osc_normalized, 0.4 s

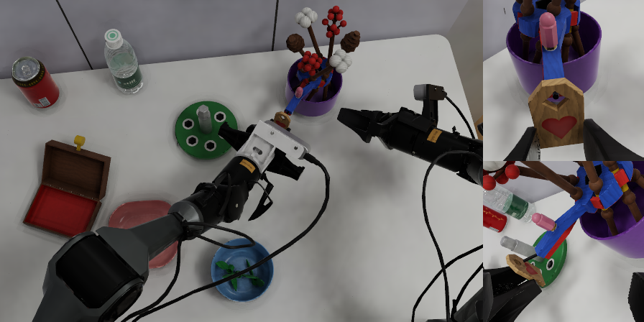R 400 -249 158, 61 70 -36, 25 -61 -76, 85. L 411 -114 108, 70 -54 -47, -62 -78 -3, 29. Camera 17 -1 1018, 35 -4 -94, -12 -99 0

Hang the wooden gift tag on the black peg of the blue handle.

[0.000, 0.000, 0.000, 0.000, 0.000, 0.000, -0.59, 0.000, -0.002, -0.005, 0.000, 0.000, 0.000, 0.54]
